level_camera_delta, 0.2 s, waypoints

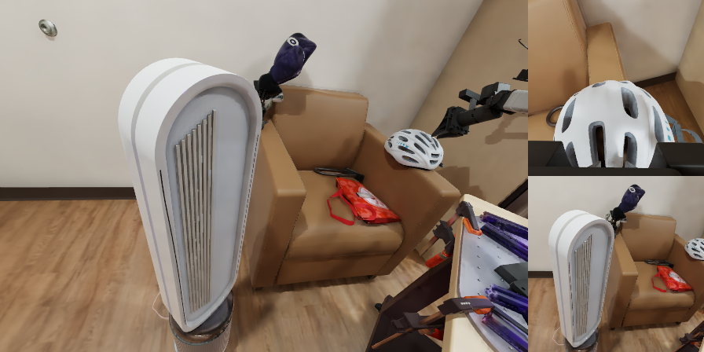R 783 274 824, -11 64 76, 98 19 -2, 26. Camera 411, 9 58 81, 99 -15 0

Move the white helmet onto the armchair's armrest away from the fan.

R510441468505501498540
